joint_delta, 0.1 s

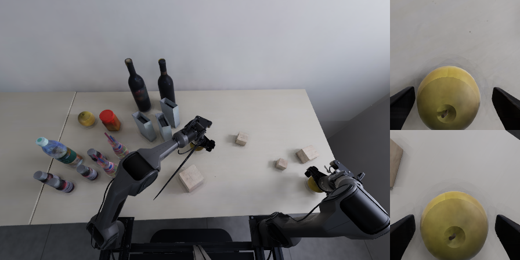R joints -56 96 -40 0 19 -3, 176 -564 45, 19 -27 -94, -81 -59 0, 99. L joints -43 131 -101 5 52 -18, 377 -33 51, 22 -11 -97, -46 -89 -1, 99. Camera -3 9 861, 48 -3 -88, -1 -100 2

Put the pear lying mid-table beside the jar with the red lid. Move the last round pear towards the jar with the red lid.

R503512502496482506501 L502507506508492488501
